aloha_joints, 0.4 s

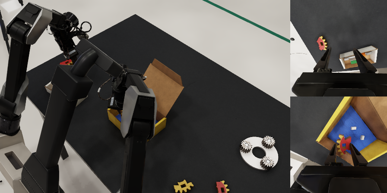R joints 56 125 -121 58 -26 10, 309 28 71, 15 13 -98, 64 -77 0, 39. L joints 22 88 -70 36 -16 28, 330 407 92, 19 -3 -98, -17 -98 0, 65. Camera -106 -516 964, 45 47 -76, 72 -69 0
[0.389, 1.535, -1.219, 0.636, -0.283, 0.492, 0.67, 0.975, 2.188, -2.105, 1.013, -0.446, 0.177, 0.40]

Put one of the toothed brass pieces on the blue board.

[0.526, 1.628, -1.194, 0.546, -0.353, 0.536, 0.66, 0.961, 2.190, -2.045, 0.945, -0.442, 0.166, 0.14]
